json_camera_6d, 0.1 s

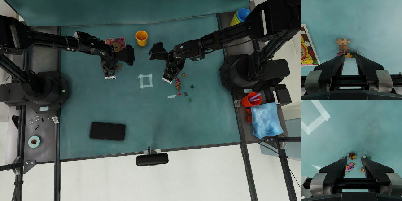R 108 -133 882, 1 21 98, 49 -85 18, 31. L -187 -159 901, 1 22 98, 8 97 -22, 23. Camera 861, -1 -21 -98
{"right": {"position": [0.108, -0.133, 0.882], "rotation": [-0.871, -0.478, 0.114, 0.491, -0.853, 0.176], "gripper": 0.031}, "left": {"position": [-0.187, -0.159, 0.901], "rotation": [0.996, -0.084, 0.008, 0.084, 0.973, -0.216], "gripper": 0.023}}

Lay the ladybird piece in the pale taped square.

{"right": {"position": [0.108, -0.128, 0.888], "rotation": [-0.875, -0.472, 0.105, 0.484, -0.856, 0.182], "gripper": 0.030}, "left": {"position": [-0.187, -0.159, 0.901], "rotation": [0.996, -0.084, 0.008, 0.083, 0.973, -0.216], "gripper": 0.019}}
